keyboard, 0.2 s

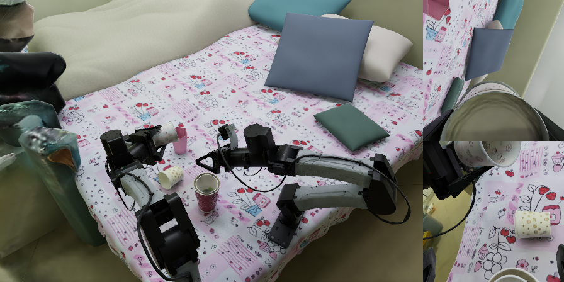R -15 709 629, -92 30 24, 37 53 76, 97. L -163 683 698, 51 16 84, -23 -92 31, 59. Camera 901, 0 71 70, 100 0 0

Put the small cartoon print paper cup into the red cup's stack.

R> a11 r4 w16 k8 q2 j3 L> x2
